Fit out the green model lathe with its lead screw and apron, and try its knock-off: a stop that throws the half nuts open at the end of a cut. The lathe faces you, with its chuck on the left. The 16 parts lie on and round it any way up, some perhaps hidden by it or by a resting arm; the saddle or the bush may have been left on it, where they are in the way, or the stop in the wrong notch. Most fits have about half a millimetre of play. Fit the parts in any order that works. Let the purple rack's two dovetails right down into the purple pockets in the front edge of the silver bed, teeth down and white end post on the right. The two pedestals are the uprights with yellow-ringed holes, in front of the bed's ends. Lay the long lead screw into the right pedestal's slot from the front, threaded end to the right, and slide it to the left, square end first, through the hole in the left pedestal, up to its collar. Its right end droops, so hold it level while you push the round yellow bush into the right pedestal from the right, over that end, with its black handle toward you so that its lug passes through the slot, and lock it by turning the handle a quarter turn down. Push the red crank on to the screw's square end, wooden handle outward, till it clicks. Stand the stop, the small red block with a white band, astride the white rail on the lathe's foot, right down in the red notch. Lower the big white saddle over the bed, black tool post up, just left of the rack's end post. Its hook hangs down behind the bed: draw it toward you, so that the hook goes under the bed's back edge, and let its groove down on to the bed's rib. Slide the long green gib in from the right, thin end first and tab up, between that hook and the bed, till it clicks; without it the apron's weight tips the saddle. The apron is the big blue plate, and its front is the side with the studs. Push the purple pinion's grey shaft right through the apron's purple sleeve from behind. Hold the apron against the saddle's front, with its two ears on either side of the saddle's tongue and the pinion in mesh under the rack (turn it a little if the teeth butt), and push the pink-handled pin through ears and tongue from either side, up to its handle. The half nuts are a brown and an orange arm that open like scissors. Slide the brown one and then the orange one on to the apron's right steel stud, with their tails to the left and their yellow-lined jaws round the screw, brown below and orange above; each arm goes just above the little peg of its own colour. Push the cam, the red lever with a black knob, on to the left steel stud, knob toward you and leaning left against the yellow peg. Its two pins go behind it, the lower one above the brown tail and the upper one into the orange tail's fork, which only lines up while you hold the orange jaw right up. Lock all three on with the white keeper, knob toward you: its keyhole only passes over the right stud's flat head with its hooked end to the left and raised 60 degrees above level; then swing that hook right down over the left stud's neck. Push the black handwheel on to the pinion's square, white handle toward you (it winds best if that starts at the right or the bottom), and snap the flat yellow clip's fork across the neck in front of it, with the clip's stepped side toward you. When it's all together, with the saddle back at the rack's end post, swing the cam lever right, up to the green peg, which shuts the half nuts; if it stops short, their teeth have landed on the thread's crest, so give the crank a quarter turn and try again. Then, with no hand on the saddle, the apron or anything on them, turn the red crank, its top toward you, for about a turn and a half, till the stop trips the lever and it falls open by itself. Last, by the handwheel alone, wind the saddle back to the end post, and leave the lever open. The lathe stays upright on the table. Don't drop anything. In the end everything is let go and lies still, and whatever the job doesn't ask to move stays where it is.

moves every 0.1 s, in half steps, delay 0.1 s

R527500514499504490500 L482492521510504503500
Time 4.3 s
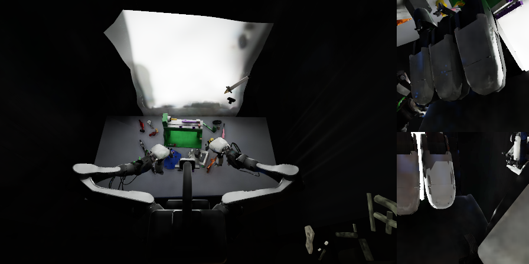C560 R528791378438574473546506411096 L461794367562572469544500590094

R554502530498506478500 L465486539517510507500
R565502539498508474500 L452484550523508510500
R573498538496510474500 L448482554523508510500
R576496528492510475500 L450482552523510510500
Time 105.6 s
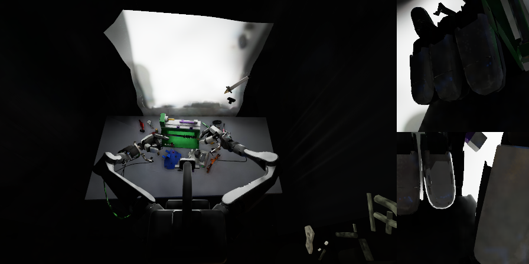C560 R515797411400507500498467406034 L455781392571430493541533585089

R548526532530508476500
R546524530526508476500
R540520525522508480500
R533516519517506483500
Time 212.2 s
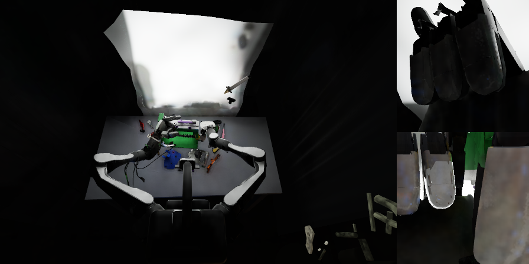C560 R514811422434575500492493401021 L479750407563422507503512599089

R501502490531500494490
R501502490516502497490
R501502490
R500502494
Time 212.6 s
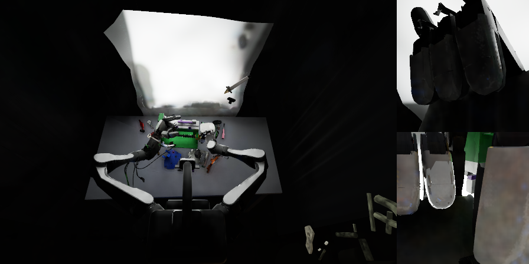C560 R514811422436576511491507401021 L479750407563422507503512599089

R500502494
R500502494
R500500494
R500500496
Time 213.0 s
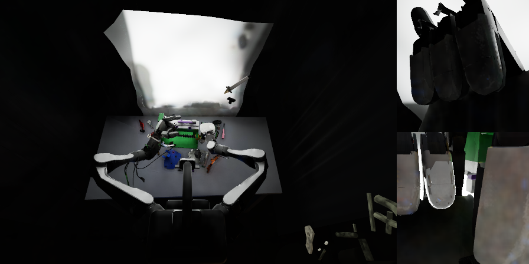C560 R514810422436576511491507401020 L479750407563422507503512599089

hold
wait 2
R500500500500500500519
R500500500500500500519
R500500500500500500515
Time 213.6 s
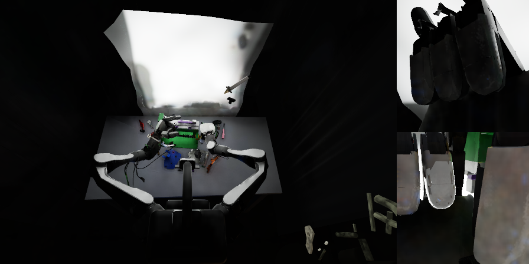C560 R514811421436576511490506401024 L479750407563422507503512599089

R498498502500500500509
R496498502502500500507
R496498504502500502505
R498500502500500500505
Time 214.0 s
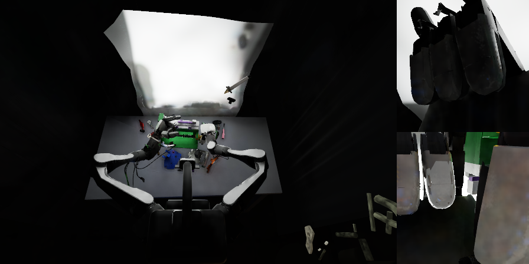C560 R514811421436576511490506401028 L479750407563422507503512599089

R500500502500500500505
hold
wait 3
R510500499 L481518492493494513500
R520502498 L463536485488490527500
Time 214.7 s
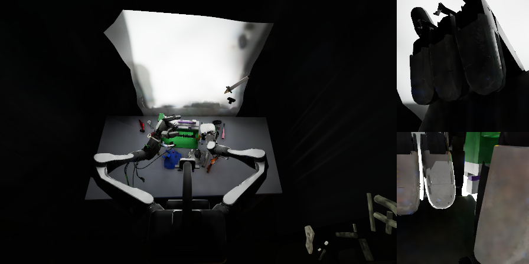C560 R514811421436576511491506401029 L479751407565425509501512599089

R540502497 L451542480483490533485
R558502497 L450542478481492535485
R573500496 L447542480479496534470
R577500496 L447544482479496532476
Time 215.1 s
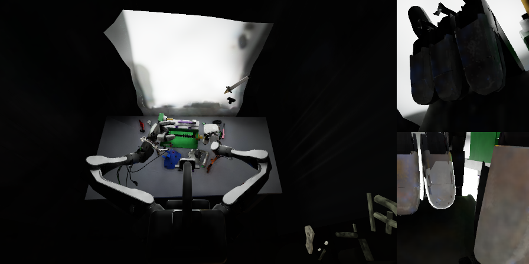C560 R522811420435575511491506401029 L470761403580444520492524597073

R577500496 L442546495480496530464
R575500494 L441548507480496529474
R559500495 L453538510484496523485
R534500497 L452536520487496517475
